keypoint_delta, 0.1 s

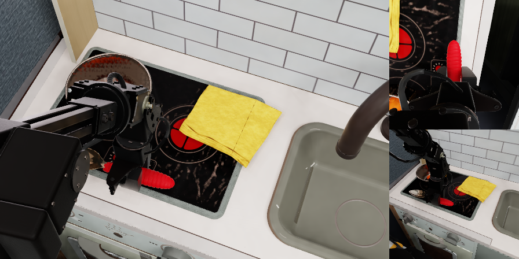R -74 569 286, -1 100 -3, -28 -3 -96, 19. Camera 610, 0 85 52, 100 0 0

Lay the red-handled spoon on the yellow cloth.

R500492500497498491508501528
